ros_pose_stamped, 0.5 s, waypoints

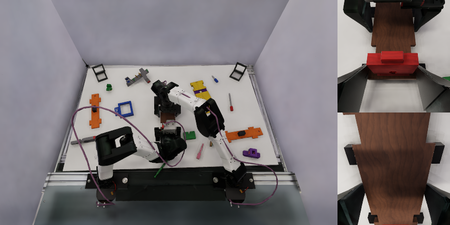R 367 11 18, 25 0 -97, 3 -100 0, 93. L 256 11 42, 97 3 -26, 3 -100 0, 78. Camera -184 -1 961, 51 1 -86, 0 -100 -1
right_pose: {position: {x: 0.3669, y: 0.0114, z: 0.0179}, orientation: {x: 0.992, y: 0.013, z: 0.126, w: 0.000}}
right_gripper: {position: 0.0933}
left_pose: {position: {x: 0.2557, y: 0.0111, z: 0.0420}, orientation: {x: -0.793, y: -0.010, z: -0.608, w: 0.009}}
left_gripper: {position: 0.0780}

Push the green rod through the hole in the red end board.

right_pose: {position: {x: 0.3670, y: 0.0115, z: 0.0181}, orientation: {x: 0.992, y: 0.013, z: 0.126, w: 0.000}}
right_gripper: {position: 0.0940}
left_pose: {position: {x: 0.2172, y: 0.0165, z: 0.0810}, orientation: {x: -0.807, y: 0.014, z: -0.591, w: 0.021}}
left_gripper: {position: 0.0790}
